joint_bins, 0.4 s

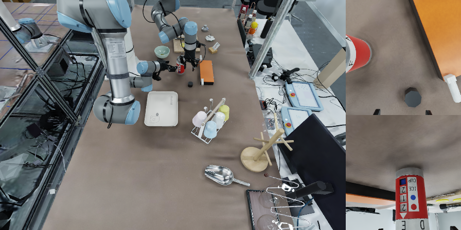R joints 8 -72 93 -11 60 -157, 353 -52 127, 61 67 -42, -73 68 0, 87. L joints -30 -157 -70 -88 -108 223, 475 -104 139, 5 -4 -100, 92 -39 6, 62. Camera 413 -1138 1000, -3 58 -81, 100 6 0

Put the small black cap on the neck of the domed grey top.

128 128 128 128 128 128 254 128 128 128 128 127 128 182
